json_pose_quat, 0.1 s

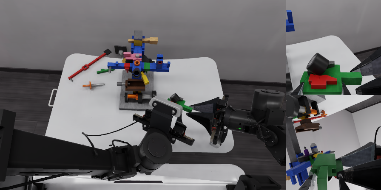R 220 -157 209, 36 86 -37, -85 46 26, 27. L 222 -100 213, 85 -48 -24, -45 -88 14, 44. Camera 0 -1 700, 48 -2 -88, 1 -100 3
{"right": {"position": [0.220, -0.157, 0.209], "rotation": [0.419, -0.359, 0.746, 0.373], "gripper": 0.027}, "left": {"position": [0.222, -0.100, 0.213], "rotation": [0.198, 0.774, -0.145, 0.584], "gripper": 0.044}}

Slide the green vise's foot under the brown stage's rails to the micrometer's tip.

{"right": {"position": [0.224, -0.157, 0.208], "rotation": [0.423, -0.358, 0.747, 0.366]}, "left": {"rotation": [0.197, 0.774, -0.145, 0.584], "gripper": 0.000}}
